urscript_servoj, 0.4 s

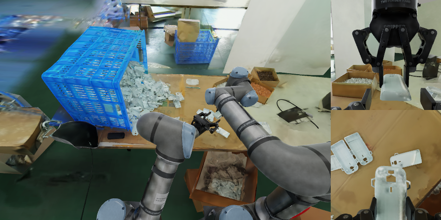R joints -80 -100 -97 -73 90 60, 565 -284 205, 0 0 -100, -77 -64 0, 41. L joints -112 -136 -114 70 62 0, 531 -243 203, 64 -77 0, -77 -64 0, 71. Camera -61 47 982, 63 1 -78, 5 -100 2
servoj([-1.3925, -1.7528, -1.6937, -1.2693, 1.5762, 1.0435]) # right
rq_move(134) # right
servoj([-1.9484, -2.3705, -1.9890, 1.2145, 1.0760, -0.0048]) # left
rq_move(49) # left

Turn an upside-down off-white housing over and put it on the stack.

servoj([-1.3929, -1.7483, -1.6940, -1.2686, 1.5765, 1.0452]) # right
rq_move(251) # right
servoj([-1.9741, -2.3923, -1.9275, 1.1754, 1.1020, -0.0049]) # left
rq_move(167) # left
